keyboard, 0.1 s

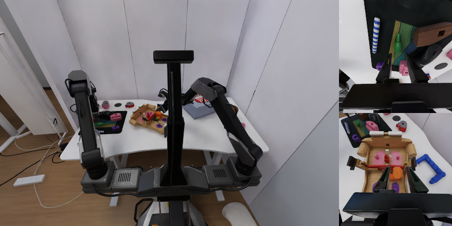R -71 564 794, -72 56 41, 49 0 87, 41. L -477 611 739, 1 100 2, -32 -1 95, 35. Camera 673, 0 61 80, 100 0 0

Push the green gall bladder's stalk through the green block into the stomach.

R> x1 L> f1 w1
